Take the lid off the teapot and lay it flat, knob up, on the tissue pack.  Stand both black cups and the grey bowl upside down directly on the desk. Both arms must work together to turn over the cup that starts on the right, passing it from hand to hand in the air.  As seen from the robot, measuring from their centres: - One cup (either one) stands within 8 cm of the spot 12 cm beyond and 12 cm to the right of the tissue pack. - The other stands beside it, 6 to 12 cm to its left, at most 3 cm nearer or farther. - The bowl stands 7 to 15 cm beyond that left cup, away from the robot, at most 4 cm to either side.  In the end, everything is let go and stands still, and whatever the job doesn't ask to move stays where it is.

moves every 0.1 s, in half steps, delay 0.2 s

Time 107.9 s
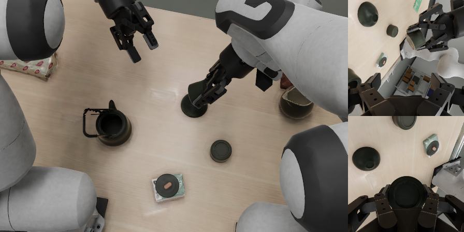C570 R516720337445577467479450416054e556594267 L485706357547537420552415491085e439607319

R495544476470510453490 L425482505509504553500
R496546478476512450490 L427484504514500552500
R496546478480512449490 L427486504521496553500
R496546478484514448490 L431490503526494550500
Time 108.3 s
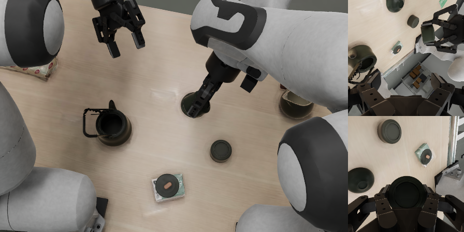C570 R514726332461582457462443427054e555594271 L475705358533549419572432489085e440605315

R496548478488514447490 L433492499532492549500
R496550478493516446490 L436494496535490544500
R498552478497514445490 L438494494539490543500
R499554476504514446490 L439494492541490541500
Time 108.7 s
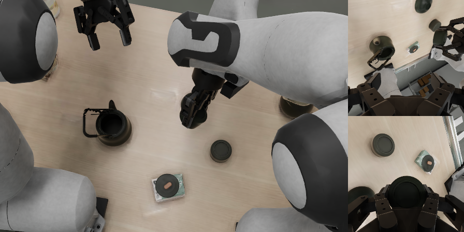C570 R513731327479586453442450436054e554595274 L465703360522564427587453485085e440600307

R501554473508512445490 L439494492542492539500
R502556471512510447490 L441494491544494538500
R502556469514510446490 L441496491546494536500
R501562473515506450490 L445496492545496534500
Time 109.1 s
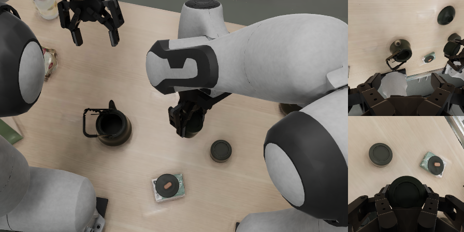C570 R512738323499589455426469441054e551597277 L457703361512580441595474484085e439595294

R502566479512504459490 L451496491543498530500
R501562485510502467490 L462496491535500524500
R505558495506502478490 L476498491524502516500
R509552504504500487490 L486500493514502511500
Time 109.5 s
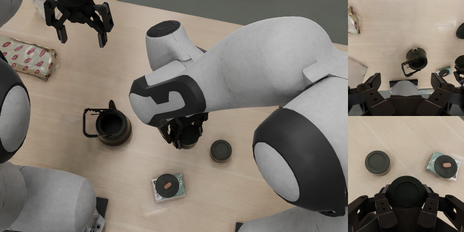C570 R511745318519590461419492442054e548598281 L449702362500591458598493484085e438592281

R509546513501500494490 L491502496509504506500
R509536515 L494504499505504505500
R507532515 L494504501505504505500
R505530515 L494504501505504505500
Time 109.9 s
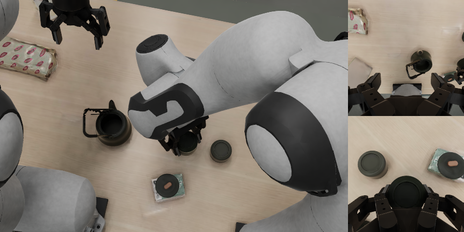C570 R511751316524589462417498444054e547601286 L447701361497593464599497484085e437592275

R503530516 L494504501505504505500
R503532514 L494502501505504505500
R503530514 L494502501505504505500
R503524514 L495502503505504505500
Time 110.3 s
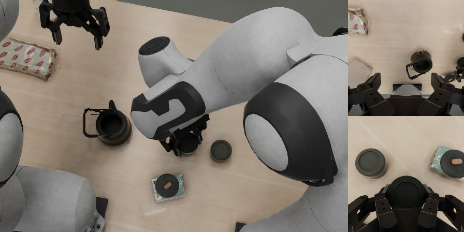C570 R511754316524589462417498444054e547602289 L447702360497593464599497484085e437592275

R503520514 L496502501505504505500
R503516516 L496502501505504505500
R503514516 L496502501503504505500
R503512516501496496490 L494500501503504505500
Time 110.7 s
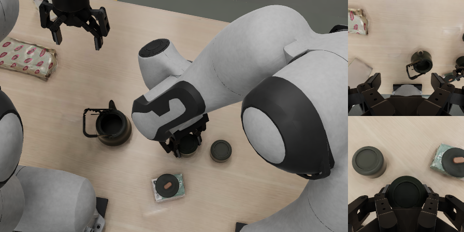C570 R511755316524589461417498444054e547603290 L447702361497593464599498484085e437592275

R505512515501496496490 L494500501505504505500
R505512513 L494500501505504505500
R505512513 L494500501505504505500
R507512513 L494500501503504505500
R507512513 L496500501503504504500
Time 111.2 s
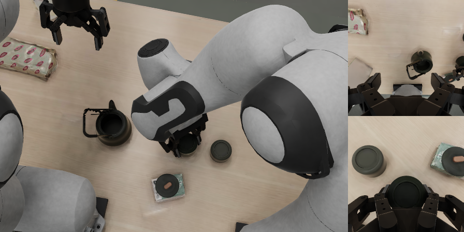C570 R511755316524589462417499444054e546603291 L447702361496593464599498484085e437592275

R507512513 L498502500
R507512513
R507512513
R504512511
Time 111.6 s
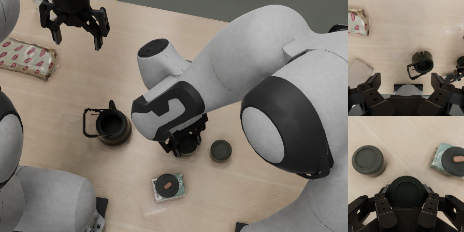C570 R511755316524589462417499444054e546604291 L447702361495593465599498483085e437592275

R502508508
R501504504
hold
hold
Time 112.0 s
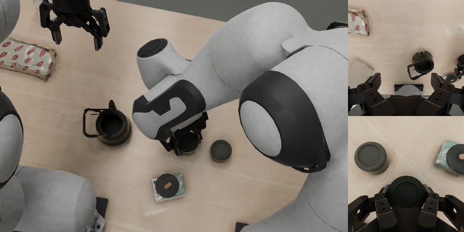C570 R512757317526589462418500443054e546605292 L447702361495594465599499483085e437592274

hold
hold
R500500500500500500524
R502500500500500500524
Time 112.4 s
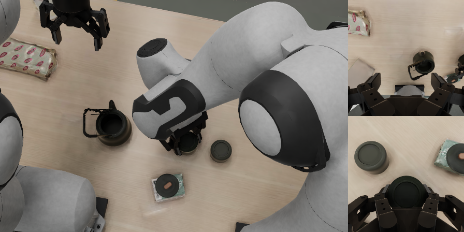C570 R511757318526589463418500443054e546605293 L447702361494594466598500482085e437592274

R502500500500500500524
R500500500500500500517
R500500500500500500508
hold
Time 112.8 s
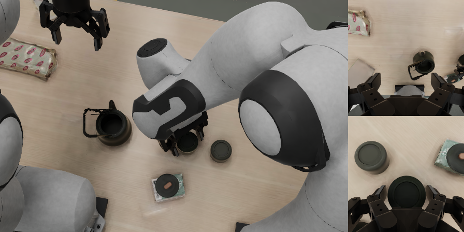C570 R512757318526589463418500443074e546605293 L447702361494594466598500482085e437592274

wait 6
R500478500
R500456500
R501420506502502500500
R502388510502506502500
R520366520505514505507
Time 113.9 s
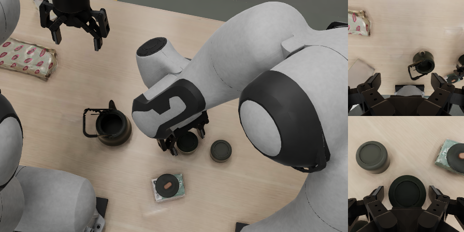C570 R512756318526589463418500443078e546604291 L447702361494594466598500482085e437592274

R545356530507518507507
R569378529508520509505
R586404522508518509500
R594430512506516509500
